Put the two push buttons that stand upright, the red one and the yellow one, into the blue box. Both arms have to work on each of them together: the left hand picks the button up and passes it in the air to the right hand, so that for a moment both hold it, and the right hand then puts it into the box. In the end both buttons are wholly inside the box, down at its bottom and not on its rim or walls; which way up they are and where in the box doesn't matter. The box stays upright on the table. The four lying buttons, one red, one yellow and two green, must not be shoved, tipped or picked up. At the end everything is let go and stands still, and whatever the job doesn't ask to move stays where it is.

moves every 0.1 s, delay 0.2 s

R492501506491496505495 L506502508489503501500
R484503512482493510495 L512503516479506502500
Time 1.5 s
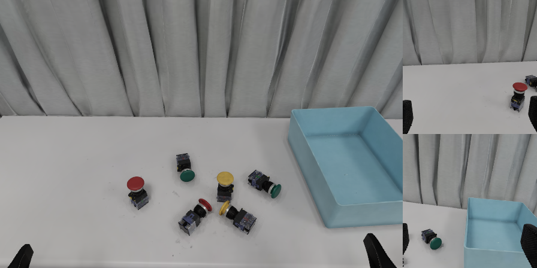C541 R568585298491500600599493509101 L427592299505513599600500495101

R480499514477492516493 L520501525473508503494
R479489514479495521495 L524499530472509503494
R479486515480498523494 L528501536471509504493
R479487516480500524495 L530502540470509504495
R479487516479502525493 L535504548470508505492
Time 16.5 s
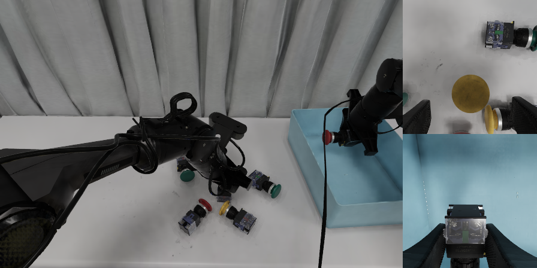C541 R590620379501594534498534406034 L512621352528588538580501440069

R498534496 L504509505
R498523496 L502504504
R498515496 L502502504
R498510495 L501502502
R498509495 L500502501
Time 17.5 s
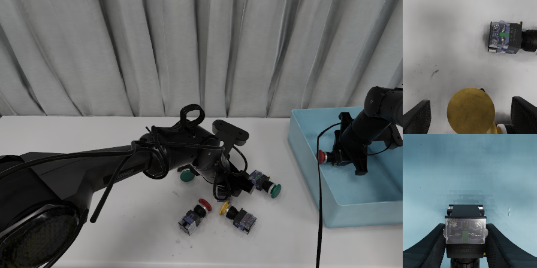C541 R590634378500595530498530405034 L514626355528588539580501440069

hold
hold
hold
R500499500501500500523 L500500500500500500460
R500499500501500500523 L500500500500500500460
R500499501500500500516 L500500500500500500469
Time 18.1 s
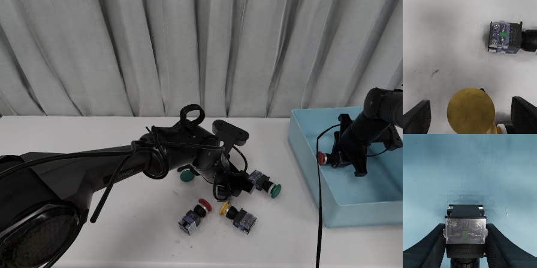C541 R590635378500595530498530405037 L514626355528588539580501440062

R500498501 L500500500500500500487
R500498500 L500500500500500500488
L500500500500500500488
hold
R500480500503500499500
R500461500507500499500
R492441496510500501500 L500486500502500498490
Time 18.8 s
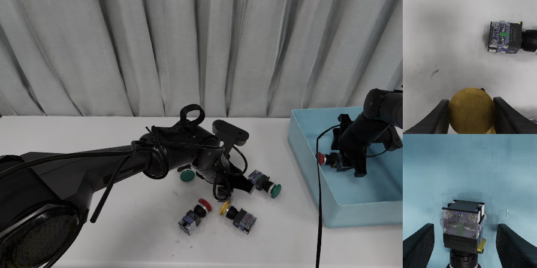C541 R590635378500595530498530405055 L514626355528588539580501440037

R485433491511499503500 L500472500504500496490
R468442480509500512500 L499455498504502492490
R453452472506499520500 L499440497505505489490
R439471465501498526506 L498442495502509485490
R431483462497497528506 L495451491499512484490
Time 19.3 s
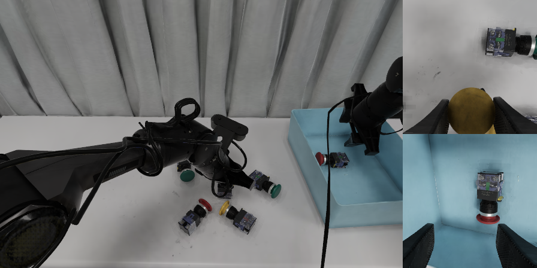C541 R585609375495589544494544410055 L514620354532586541580499439037

R427490460495496530508 L493462486498514483490
R425493459494496531505 L492467482498514482490
R425493459493496531507 L491469479500513481490
R425493459492496532505 L491469477501511480490
R424493458491495532500 L490471476502509479490
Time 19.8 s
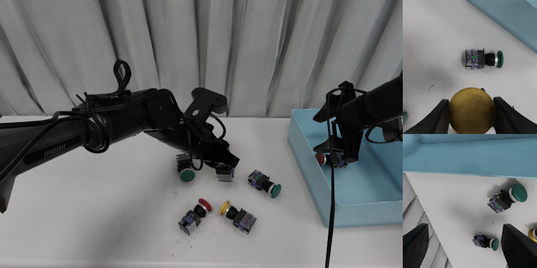C541 R559599360461581543481539410066 L510603351555576533567483428037

R424493457489494533500 L490472475503507478490
R427493459489493530500 L490472474504505479490
R431493461489492527500 L490472474505503481490
R441494466491491520500 L496478481502502486490
R449496470492490515500 L503485488500502490490
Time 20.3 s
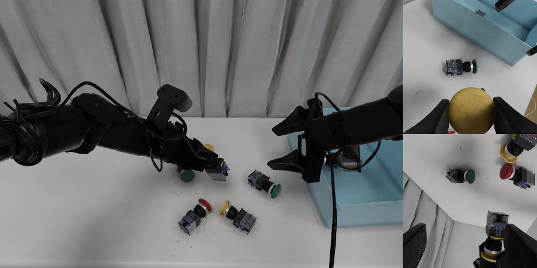C541 R532593344432564536474525407069 L503593343574559532555474421037

R466499479493492510500 L507492492497502493490
R479502487493495508500 L508495492496503494490
R487504492493497507500 L508496491496503494490
R489505493493498506500 L509496491496503494490
R489505492493498506500 L508496491496503494490
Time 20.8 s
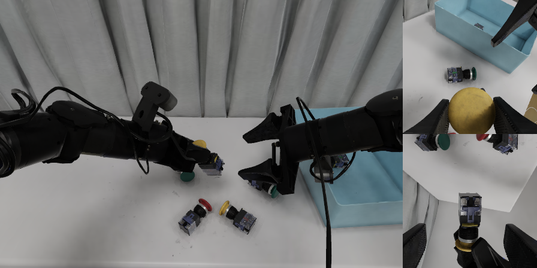C541 R519590337424558529479521404069 L500590342576554536556476421037

R489505492493498506500 L506497493497503496490
R491505494494498505500 L504499495498503498490
R494505497496498504500 L502500497
R497504498497499502500
R498502498
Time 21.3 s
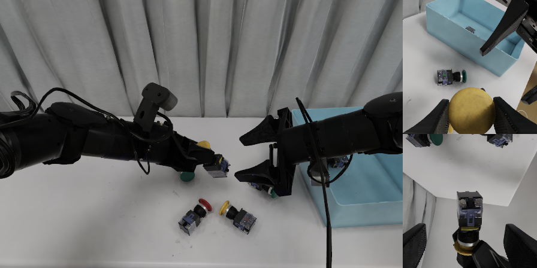C541 R517591336421555526479516404069 L502589340579551533552470420037

hold
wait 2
R487506502504507500500
R474512504509514501500
R471514510510513500500
R477511516508509499500
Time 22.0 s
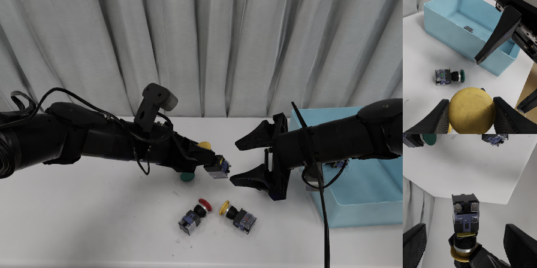C541 R514593335421554527477515404069 L502589339580551532552470420037

R489504515506505499460
R497502510504503498460
R501497506504501498460
R501497504503500498479
R500496501503499499489 L500499502
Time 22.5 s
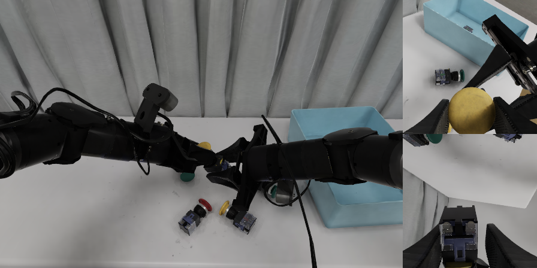C541 R506598338424552539467520408031 L502589339580551532552469420037

R500496501502499499489 L500499502
R500497501502499499489 L499499502
R500497501 L499499502
R500497501
R500498500
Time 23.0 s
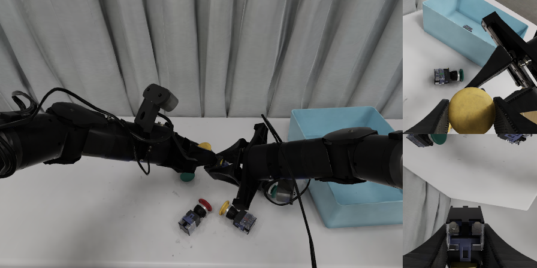C541 R506598339424552539467522408026 L502589339580551531552469420037

hold
hold
hold
L500500501500499500534
L500500500500499500534
L500500500500499500523
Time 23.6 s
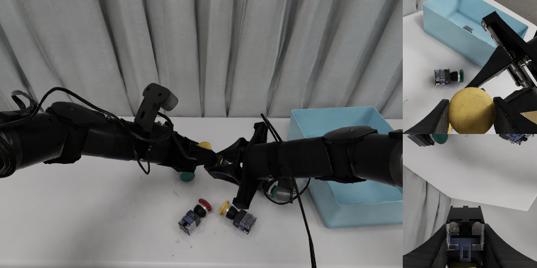C541 R506598339424552539468523408026 L502589339580551532552470420042

hold
L501500498
L501500498
L501500498
L488493493
L475485488
R517500505502503498490 L467480483
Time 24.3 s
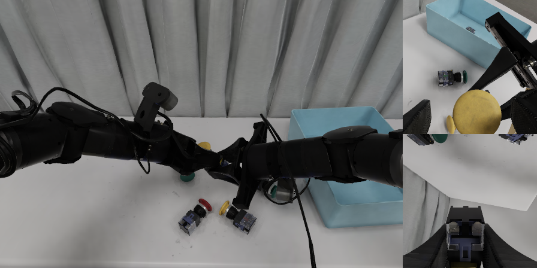C541 R506598339424552539468523408026 L502588340579551533552471420069

R534501510503505496490 L463481482
R550503514510502489490 L468486483
R557506515515497482490 L472490485
R557507514518491476490 L483497490497501501500
R554507513518489474490 L492502494497501500500
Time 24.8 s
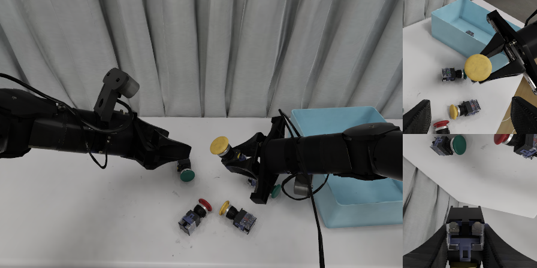C541 R517597342429554545467531411026 L489579335580550534552472420069

R553505514517487473490 L497506498497500500500
R553504515517487473490 L498507499
R553504516516487472490 L499507500
R554506516515487472490 L499506500
R554507517513486471490 L499505500
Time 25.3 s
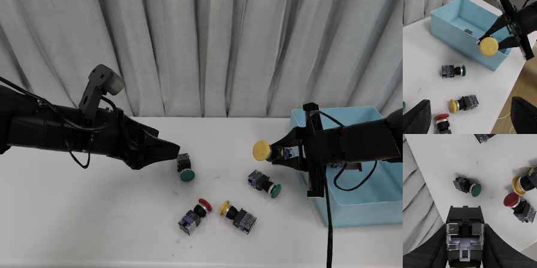C541 R538598346441565547498557418026 L486577333580550533552471419069

R555509518512486471490 L499504500
R556510519510486470490 L500503500
R556510519510486470490 L500502500
R557510520508485470490
R557510520508485470490
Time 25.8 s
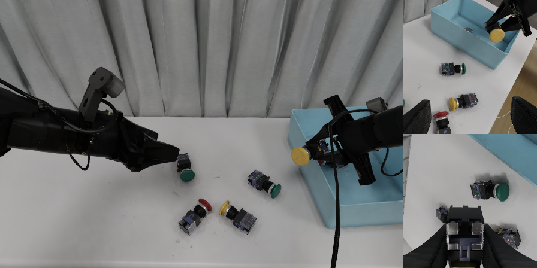C541 R558599351456577546538563432026 L486578333580550533552471420069

R558510521507484469490
R558510520506484469490
R556514520503483470490
R554519519500482470490
R546534517496481474490
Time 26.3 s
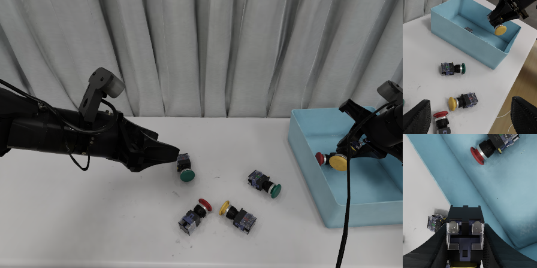C541 R577603355475588541575545451026 L486578333580551533552470420069

R539546514492480477490
R527552511491486485490
R518553509492492491490
R512542508495497495490
R510532509498498496490
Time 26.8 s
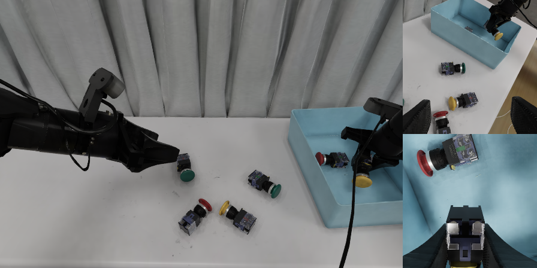C541 R589620357488597523593519469026 L486578333580551533552470420069

R509516511502498496531
R509504512504499495531
R509498512505499495521
R509497511505499495500
R509499509505500495500
